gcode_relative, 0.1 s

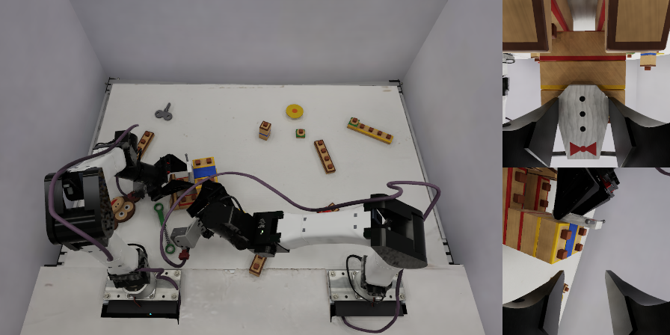R 201 118 194, 64 63 -45, 32 31 89, 45. L 283 197 109, 12 -71 -70, 98 18 -1, 54. Camera -167 21 965, 49 -1 -87, 0 -100 1

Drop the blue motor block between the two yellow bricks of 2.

T1 G91 G1 X0.0 Y0.0 Z0.0 A0.0 B0.0 C0.0 S46.6
T2 G91 G1 X-0.4 Y0.0 Z0.0 A0.0 B0.0 C0.0 S18.5
